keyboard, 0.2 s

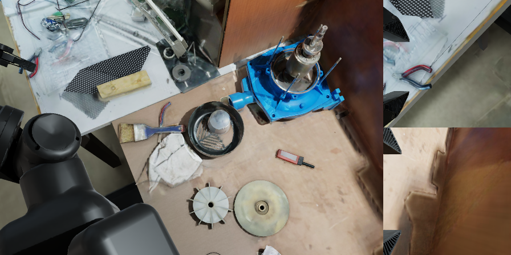R 426 881 -184, 61 58 54, 66 1 -75, 108. L -510 980 457, 9 98 19, -93 1 36, 80. Camera 1064, 0 97 26, 100 0 0

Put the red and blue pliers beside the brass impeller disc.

L> a7 f1 w3 i1 e1
